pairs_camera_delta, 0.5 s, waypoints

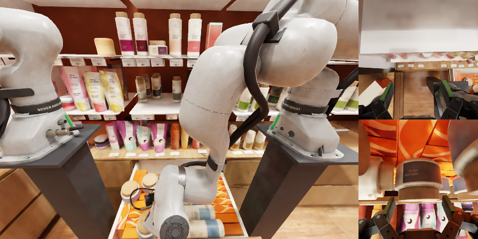R -86 341 607, -22 26 94, -96 13 -26, 91. L -699 -354 432, -1 55 84, 100 -2 3, 91. Camera 851, 1 -89 -46

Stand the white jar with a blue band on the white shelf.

R: position x=-1 y=+4 z=+3 rotation rx=-0.3 ry=+0.2 rz=+0.1 grip=-1 | L: grip=+1
